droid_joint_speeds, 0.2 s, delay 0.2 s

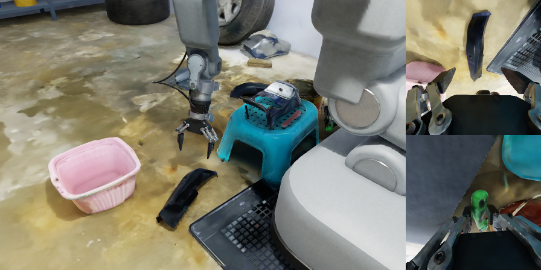R joints -4 33 -112 99 -15 -38 -17, 180 -403 29, 15 -21 -97, 81 58 0, 28. L joints -37 -80 139 -97 -102 32 1, 314 273 152, -15 28 -95, -94 -35 4, 101. Camera -265 746 778, 61 -54 -59, -66 -75 0

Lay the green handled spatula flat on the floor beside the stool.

[-0.03, 0.03, 0.02, -0.04, 0.02, 0.01, 0.01, 0.46, 0.00, 0.00, 0.00, 0.00, 0.00, 0.00, 0.00, 0.00]
